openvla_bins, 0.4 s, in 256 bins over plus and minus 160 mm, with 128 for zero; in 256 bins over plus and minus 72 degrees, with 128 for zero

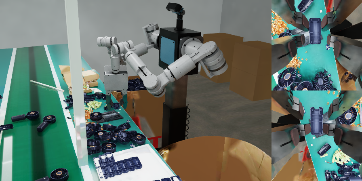R -139 101 2024, 2 99 14, -100 3 -8, 42. L -131 114 1981, -2 81 59, 100 -2 7, 95. Camera 879, 0 -94 -34

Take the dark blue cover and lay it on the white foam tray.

128 128 127 128 128 128 103 127 130 128 128 128 129 104
